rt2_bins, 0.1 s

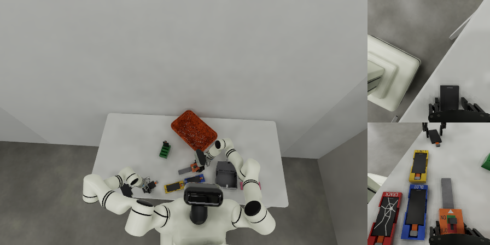R 345 -20 17, -12 41 -91, 96 29 0, 48. L 214 296 16, 6 -10 -99, 85 53 0, 51. Camera -90 48 1405, 48 1 -87, 0 -100 -1

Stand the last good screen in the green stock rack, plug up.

0 128 128 128 128 128 128 107 128 129 128 152 141 130 41
